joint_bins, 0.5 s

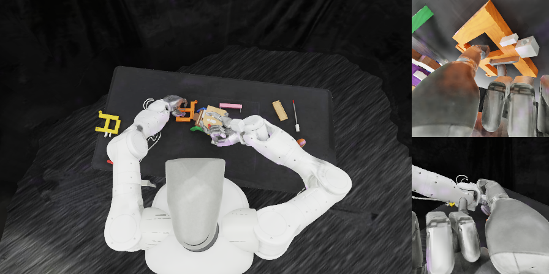R joints 62 -55 15 109 85 -36 -29, 427 -10 305, 55 81 21, 62 -57 54, 32, tips -46 -75 199, -44 -115 199, -24 -78 98, -3 -82 92, 18 -87 80. L joints 85 -11 -65 45 -31 -14 14, 589 107 12, 0 -34 -94, 100 -1 0, 27, tips -45 75 196, -45 111 197, -25 75 101, -5 78 96, 15 80 86. Camera 42 -27 1288, 30 1 -96, 2 -100 -1

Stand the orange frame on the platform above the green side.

128 128 128 128 128 128 128 92 128 128 128 128 128 128 128 128 128 128 128 128 128 128 128 125 130 129 124 128 128 129 0 131 133 126 130 122 126 128 128 128 128 128 128 128 128 128
